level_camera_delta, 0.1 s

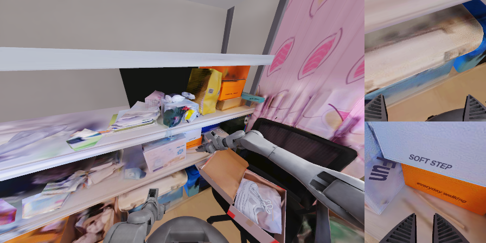R 123 586 583, -57 68 47, 64 0 77, 26. L -143 738 286, 0 85 53, 100 0 -1, 119. Base. Camera 891, 0 50 86, 100 0 0

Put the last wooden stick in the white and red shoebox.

R487515525500495500501 L500500500500500500500 B500500500
